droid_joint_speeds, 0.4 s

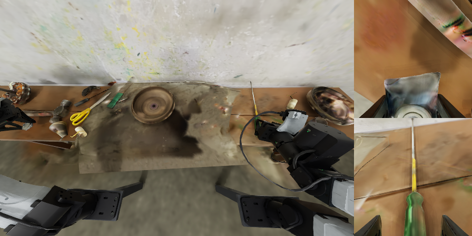R joints -8 70 7 33 5 3, 300 -365 63, 85 -20 -49, -23 -97 0, 56. L joints 56 137 119 -66 1 13, 281 712 47, 8 8 -99, 68 -74 0, 45. Camera 107 4 451, 47 3 -88, 3 -100 -2

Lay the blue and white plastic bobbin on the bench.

[0.00, 0.00, 0.00, 0.00, 0.00, 0.00, 0.44, 0.01, 0.03, -0.17, 0.20, 0.00, 0.01, 1.00]
